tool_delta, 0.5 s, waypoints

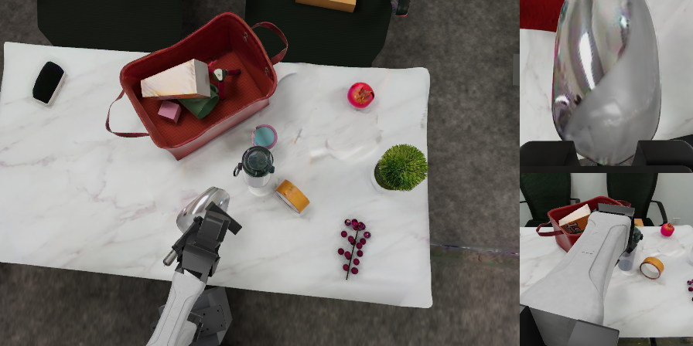R -198 1362 49, -28 90 35, 70 44 -57, 15. Camera 1534, 0 99 17, 100 0 0

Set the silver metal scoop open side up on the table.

R482459545510508488485
